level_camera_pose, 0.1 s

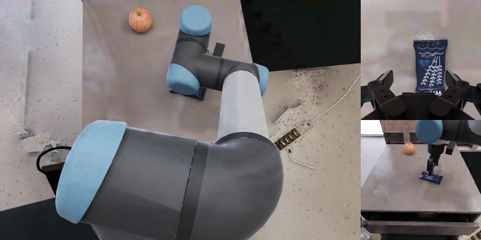R 36 840 416, 0 100 0, -29 0 -96, 85. Camera 889, 0 95 31, 100 0 0
R509710354500600500471500404085

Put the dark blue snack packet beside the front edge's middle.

R507713351500600500473500404085
